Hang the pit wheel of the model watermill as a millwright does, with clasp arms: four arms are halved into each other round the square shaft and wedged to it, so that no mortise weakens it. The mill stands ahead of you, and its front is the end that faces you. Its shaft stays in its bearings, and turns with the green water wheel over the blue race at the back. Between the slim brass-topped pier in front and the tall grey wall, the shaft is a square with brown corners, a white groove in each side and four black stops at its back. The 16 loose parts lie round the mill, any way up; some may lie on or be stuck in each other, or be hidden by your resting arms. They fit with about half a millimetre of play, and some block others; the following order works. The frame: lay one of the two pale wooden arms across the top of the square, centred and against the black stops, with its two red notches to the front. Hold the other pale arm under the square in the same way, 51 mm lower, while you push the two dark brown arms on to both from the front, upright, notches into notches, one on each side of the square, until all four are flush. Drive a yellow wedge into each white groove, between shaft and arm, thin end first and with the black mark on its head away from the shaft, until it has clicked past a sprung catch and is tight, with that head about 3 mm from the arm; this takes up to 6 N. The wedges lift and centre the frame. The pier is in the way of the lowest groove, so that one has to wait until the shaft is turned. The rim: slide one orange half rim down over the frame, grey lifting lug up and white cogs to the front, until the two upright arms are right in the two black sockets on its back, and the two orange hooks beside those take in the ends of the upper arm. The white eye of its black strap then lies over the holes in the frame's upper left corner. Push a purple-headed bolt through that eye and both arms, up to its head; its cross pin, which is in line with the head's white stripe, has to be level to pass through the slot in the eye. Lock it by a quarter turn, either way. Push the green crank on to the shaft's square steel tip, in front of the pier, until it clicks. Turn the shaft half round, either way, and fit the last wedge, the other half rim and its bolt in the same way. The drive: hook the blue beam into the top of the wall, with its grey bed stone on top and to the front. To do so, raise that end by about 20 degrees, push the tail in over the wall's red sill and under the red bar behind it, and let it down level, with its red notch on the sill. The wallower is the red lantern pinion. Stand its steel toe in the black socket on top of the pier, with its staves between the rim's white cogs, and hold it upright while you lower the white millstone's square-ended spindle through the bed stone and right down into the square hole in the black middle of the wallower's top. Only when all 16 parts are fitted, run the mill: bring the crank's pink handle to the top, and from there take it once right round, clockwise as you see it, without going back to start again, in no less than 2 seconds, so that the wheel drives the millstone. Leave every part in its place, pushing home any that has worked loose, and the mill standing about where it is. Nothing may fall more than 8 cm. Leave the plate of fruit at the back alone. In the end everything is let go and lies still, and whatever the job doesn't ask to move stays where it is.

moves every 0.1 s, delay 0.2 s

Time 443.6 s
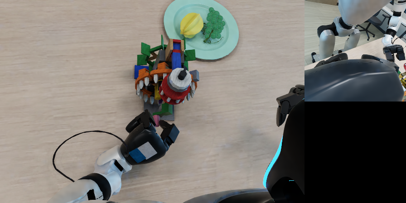C563 R600636301438536430422461548026e626614272 L535663310533555577587450499013e493632258

hold
hold
L497495502
L495491504501500500491
L495487503
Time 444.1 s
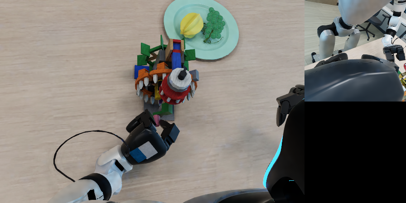C563 R600636301438536430422461548026e626614272 L535663310532556576587450500013e492631257

L496484503502500499491
L499482503503500498491
L502481502503500498491
L505480502
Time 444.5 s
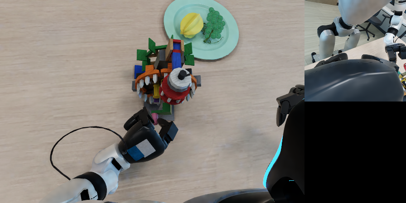C563 R600636301438536430422461548026e626614272 L533660310532557576587450500013e489629257

L508479502503501498491
L512480501503501498491
L514482501502501498491
L516485501502502498491
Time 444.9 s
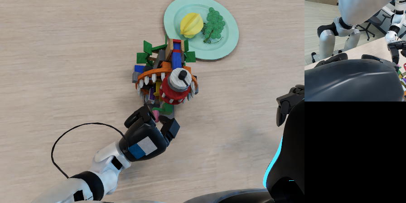C563 R600636301438536430422461548026e626614272 L534655310531557576587450501013e487627257

L515489500
L514493500
L508497500
L507500500
